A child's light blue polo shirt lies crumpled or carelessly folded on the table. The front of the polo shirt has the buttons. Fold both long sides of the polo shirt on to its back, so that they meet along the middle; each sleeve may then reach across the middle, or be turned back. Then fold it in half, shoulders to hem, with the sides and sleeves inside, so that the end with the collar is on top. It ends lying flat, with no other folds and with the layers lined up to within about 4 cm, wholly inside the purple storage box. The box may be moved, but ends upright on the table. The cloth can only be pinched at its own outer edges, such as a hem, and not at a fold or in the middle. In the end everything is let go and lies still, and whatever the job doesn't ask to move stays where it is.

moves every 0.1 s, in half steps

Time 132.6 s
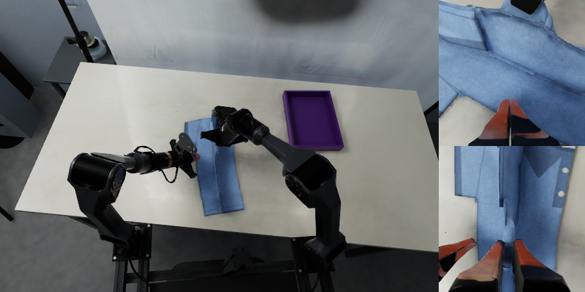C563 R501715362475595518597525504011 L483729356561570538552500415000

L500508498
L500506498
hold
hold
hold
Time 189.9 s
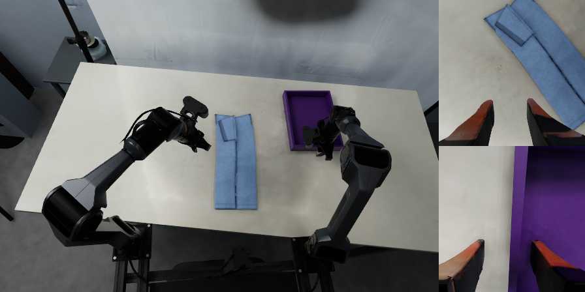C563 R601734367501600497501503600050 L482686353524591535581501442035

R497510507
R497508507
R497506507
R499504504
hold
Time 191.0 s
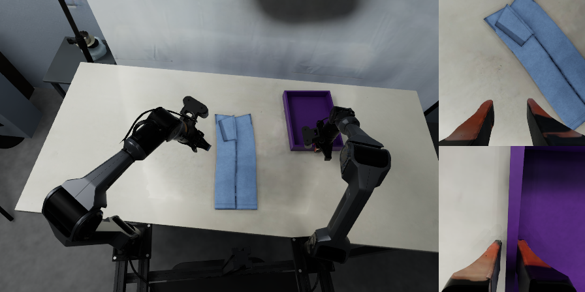C563 R600736368500600498500502600013 L482686353524591535581501442035

R500498502500500500484
R500498500498500500494
R500500500498500500494
R500500498498502500494
hold
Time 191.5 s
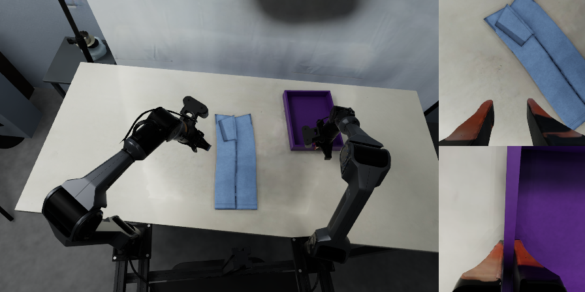C563 R600736368500600499500501600008 L482686353524591535581501442035

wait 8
R474496483
R447492471
R444490469
R432492462
R427492455
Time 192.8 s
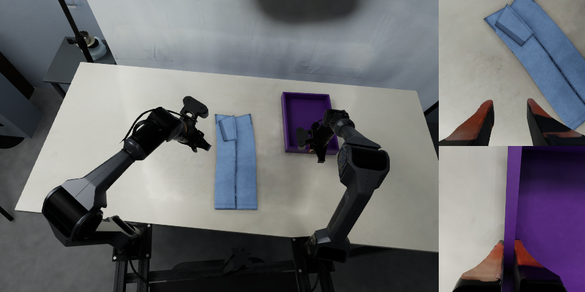C563 R593735364500600498506502600008 L482686353524591535581501442035

R431494458502492500494
R431496454502492500494
R435496455502492500494
R439496456502492500494
R454496469502490502494
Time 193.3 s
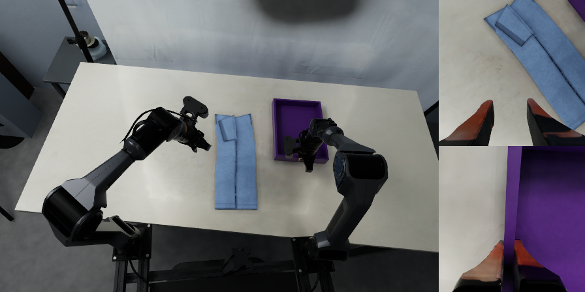C563 R582734355500600497507503600008 L482686353524591535581501442035

R463498473502490502494
R468500476504490501494
R468500474502492500494
R470500476502492500494
R473500479502492500494
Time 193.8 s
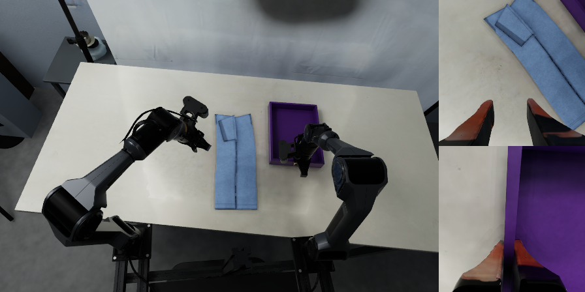C563 R577734351500600498507502600008 L482686353524591535581501442035

R477500480502490500494
R479500480502490500494
R479500480502490500494
R480500482500490500494
R485500487500490500494
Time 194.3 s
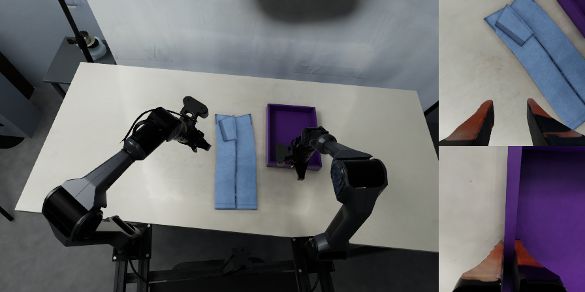C563 R574735348500600498508502600008 L482686353524591535581501442035

R487500488500488500494
R490500490500488500494
R490500490500488500494
R490498490500488500494
R490498490500488500494
R492500492500490500494
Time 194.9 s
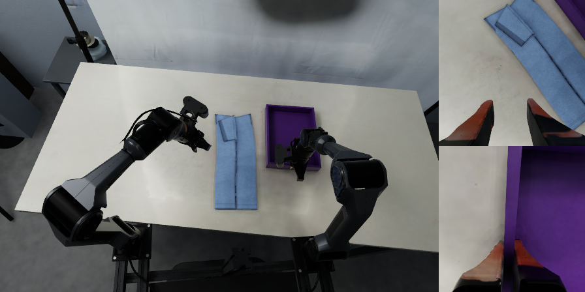C563 R573735347500600498507502600008 L482686353524591535581501442035

R495500497502492500494
R498498500502494500494
hold
hold
hold
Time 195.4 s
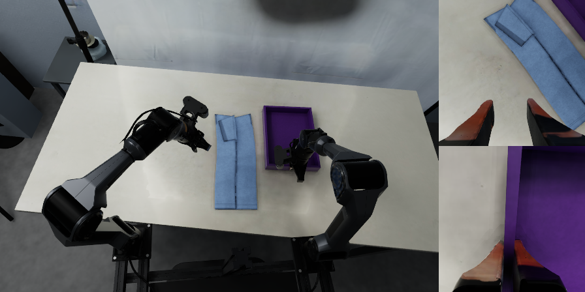C563 R573735346500600498504502600008 L482686353524591535581501442035

hold
hold
R501470504500500500530 L509504514500508502500
R501440504500500500530 L519506529499514504500
R502416508502504502520 L525508540499522506500
R503432512504508501500 L519508531499518504500
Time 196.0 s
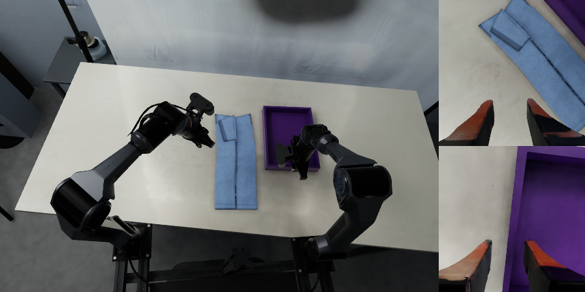C563 R572728346500600497499503600036 L486687357525591533578501437035

R500442527504526501500 L519514539499522506500
R494448540504542501500 L523518550500528508500
R489456554507556503500 L528524563500534510500
R488470556507560503500 L529530567498536511500
R485486554505562503500 L527536566498538509500
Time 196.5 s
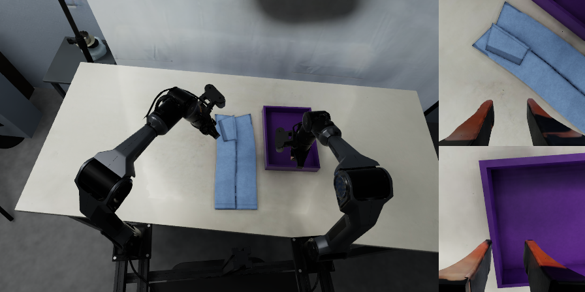C563 R570717353499600500519500598036 L493691369527592527562505422035

R485496554505564505500 L522540565498538509500
R483500555505564505500 L518544564500538508500
R483500555505564505500 L516548564500538508500
R481502555504564507500 L514552563499538506500
R481502555504564507500 L511554561499538506500
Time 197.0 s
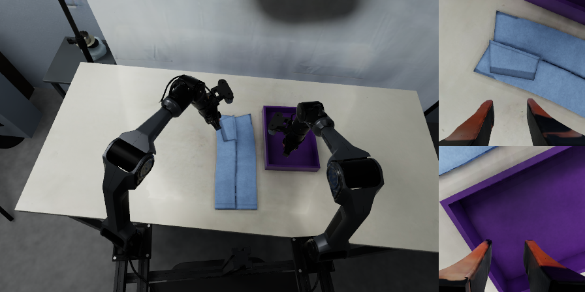C563 R566717363498600503552498585036 L499702384529594520539507408035

R481504553504564507500 L509558559501538506500
R481504553504564507500 L507560558501538504500
R490504537503548505500 L499540535500528502500
R490504537504548507500 L495542534500528502500
R487504542504550507500 L496548540502530502500
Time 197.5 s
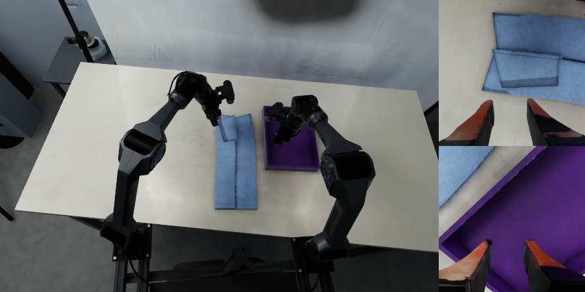C563 R562717370497600506574498567036 L501713394531594515518510402035

R490502537504544507500 L497536531502524502500
R488502537504546507500 L492546530500526502500
R487504542504550507500 L493554534502528502500
R489504535504544507500 L491540526502522500500
R488506537504546507500 L488550527502526502500
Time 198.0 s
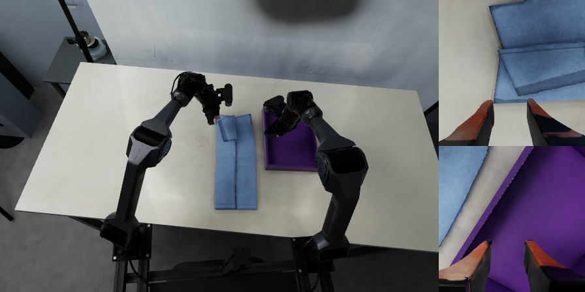C563 R559718375496600508588500547036 L501723402533594511500512401035

R484506540502550508500 L489556533504528499500
R487504536504544507500 L489542527504524499500
R487504536502548510500 L488524509500514500500
R486506540502552510500 L491504498
R482506547503560512500 L495494497
